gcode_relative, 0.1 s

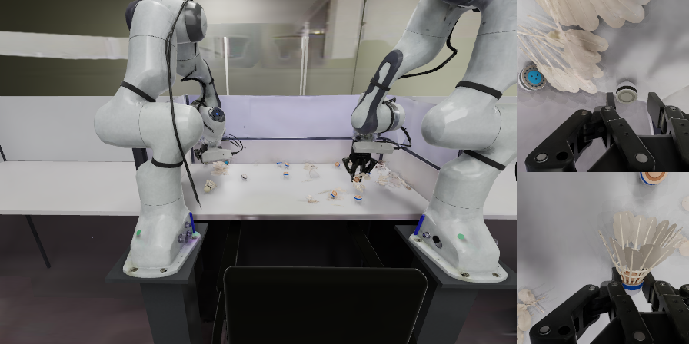R 350 -260 48, 0 1 -100, 1 100 1, 26. L 589 408 40, 57 29 -77, -45 89 1, 40. Camera -612 118 483, 92 2 -39, 2 -100 0

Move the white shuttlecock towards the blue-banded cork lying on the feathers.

T1 G91 G1 X0.1 Y0.0 Z-2.8 A0.0 B0.0 C0.0 S0.0
T2 G91 G1 X1.8 Y1.0 Z-2.4 A0.0 B0.0 C0.0 S40.2
